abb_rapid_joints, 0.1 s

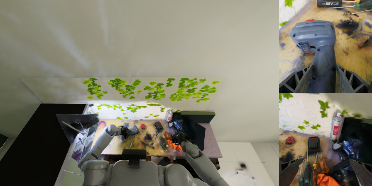R joints 12 28 -46 -132 66 14 -9, 349 -317 247, 79 17 -59, 22 -98 1, 78. L joints 71 -57 -55 -73 -5 16 -51, 437 99 52, 25 -65 -72, -92 -38 3, 39. Camera -103 -43 1277, 67 4 -74, 3 -100 -3
T_ROB_R: MoveAbsJ [12.4,27.7,-46.2,-131.5,66.0,14.3,-8.5], vmax, fine, tool0;
T_ROB_R: g_MoveTo 78.4;
T_ROB_L: MoveAbsJ [70.9,-57.2,-55.5,-72.7,-4.9,16.3,-51.1], vmax, fine, tool0;
T_ROB_L: g_MoveTo 38.6;

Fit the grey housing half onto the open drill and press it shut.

T_ROB_L: MoveAbsJ [70.8,-57.7,-55.3,-71.6,-4.8,15.4,-50.9], vmax, fine, tool0;
T_ROB_L: g_MoveTo 20.0;
